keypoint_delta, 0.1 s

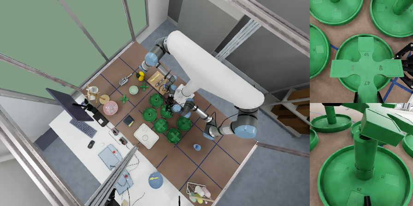R 196 1481 215, -17 67 -73, -97 0 23, 0. L 220 1338 132, -2 100 0, 23 0 97, 33. Camera 1503, 0 98 17, 100 0 0

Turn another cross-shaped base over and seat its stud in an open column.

R500502500496500501504500499 L499506501493500468507500532
